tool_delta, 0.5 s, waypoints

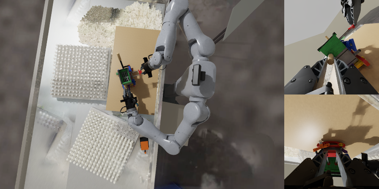R -4 951 233, -48 87 -13, 27 1 -96, 22. L -126 970 109, -29 0 96, 68 71 20, 17. Camera 1167, 0 100 7, 100 0 0

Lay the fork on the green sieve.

R492500504500500500478 L500500500500500500483
